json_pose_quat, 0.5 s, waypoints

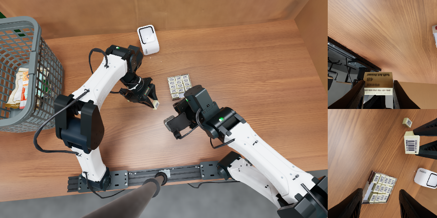R 235 -77 163, 45 41 -79, 66 45 61, 41. L 275 17 151, -41 -51 -75, 86 -48 -14, 31. Camera 20 -10 824, 32 -2 -95, -9 -100 -1
{"right": {"position": [0.235, -0.077, 0.163], "rotation": [0.114, 0.430, 0.844, 0.301], "gripper": 0.041}, "left": {"position": [0.275, 0.017, 0.151], "rotation": [0.119, 0.795, 0.494, -0.330], "gripper": 0.031}}

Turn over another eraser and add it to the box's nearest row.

{"right": {"position": [0.209, -0.068, 0.175], "rotation": [0.131, 0.347, 0.853, 0.367], "gripper": 0.042}, "left": {"position": [0.237, -0.016, 0.157], "rotation": [0.148, 0.802, 0.412, -0.405], "gripper": 0.024}}
